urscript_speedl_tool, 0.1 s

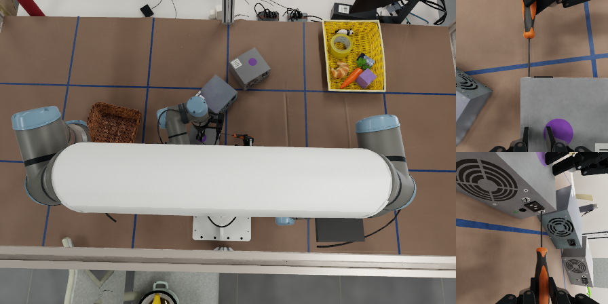R 97 1560 466, -15 55 82, 7 -83 56, 23. L -100 1528 494, 1 100 1, -17 1 -99, 27. Camera 1627, 1 97 25, 100 -1 0

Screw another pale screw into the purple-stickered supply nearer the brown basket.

speedl(in_tool([-0.001, 0.010, -0.010, 0.79, 0.01, 0.22]), a=5) # right
rq_move(254) # right
speedl(in_tool([0.000, 0.000, 0.000, 0.00, 0.00, 0.00]), a=5) # left
rq_move(177) # left
